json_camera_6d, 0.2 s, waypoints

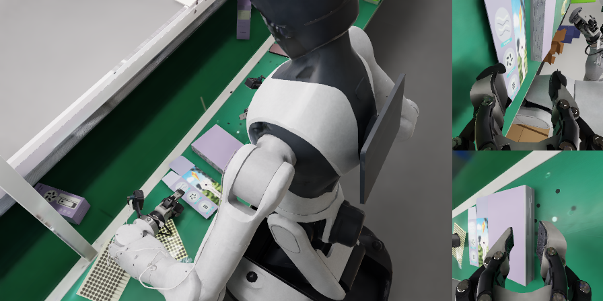R 68 -129 1330, -77 24 59, 56 -17 81, 31. L -160 164 1184, 50 -45 74, 25 -75 -62, 51. Camera 1148, 0 -56 -83
{"right": {"position": [0.068, -0.129, 1.330], "rotation": [-0.299, -0.954, 0.003, 0.564, -0.174, 0.807], "gripper": 0.031}, "left": {"position": [-0.160, 0.164, 1.184], "rotation": [-0.829, -0.495, 0.261, 0.252, -0.746, -0.616], "gripper": 0.051}}

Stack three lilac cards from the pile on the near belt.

{"right": {"position": [0.068, -0.129, 1.330], "rotation": [-0.299, -0.954, 0.004, 0.565, -0.173, 0.807], "gripper": 0.031}, "left": {"position": [-0.160, 0.163, 1.185], "rotation": [-0.827, -0.498, 0.260, 0.254, -0.745, -0.617], "gripper": 0.052}}
